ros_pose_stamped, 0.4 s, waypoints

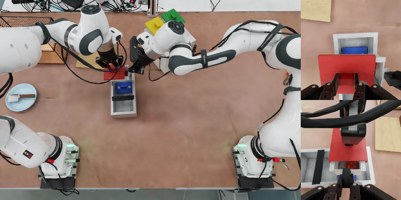R 391 121 205, -4 57 -82, 100 6 -1, 17. L 391 223 208, -11 -5 -99, 4 -100 5, 32. Camera -90 27 1044, 34 0 -94, 0 -100 0
right_pose: {position: {x: 0.3909, y: 0.1207, z: 0.2053}, orientation: {x: -0.654, y: -0.695, z: -0.202, w: 0.220}}
right_gripper: {position: 0.0167}
left_pose: {position: {x: 0.3905, y: 0.2227, z: 0.2083}, orientation: {x: 0.998, y: 0.017, z: -0.057, w: 0.024}}
left_gripper: {position: 0.0323}

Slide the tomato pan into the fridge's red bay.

right_pose: {position: {x: 0.3918, y: 0.1223, z: 0.2073}, orientation: {x: -0.652, y: -0.697, z: -0.202, w: 0.221}}
right_gripper: {position: 0.0002}
left_pose: {position: {x: 0.3905, y: 0.2027, z: 0.2063}, orientation: {x: 0.998, y: 0.019, z: -0.054, w: 0.030}}
left_gripper: {position: 0.0004}
